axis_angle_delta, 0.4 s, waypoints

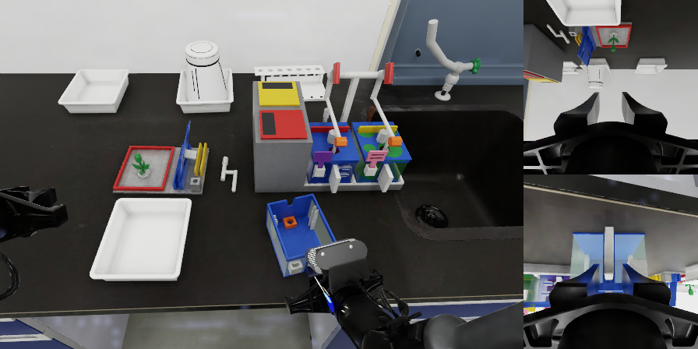R 232 -125 70, 74 20 -65, -26 96 0, 25. L 254 285 271, 84 -7 -54, 7 100 -3, 29. Camera 2 -3 604, 66 -3 -75, -2 -100 3

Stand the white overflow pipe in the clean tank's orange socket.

right position: -2.2 0.8 3.0; rotation: -0.52 -0.06 0.85 14.5; gripper: 2.6
left position: 0.0 0.0 0.0; rotation: -0.18 -0.30 -0.94 0.1; gripper: 2.9
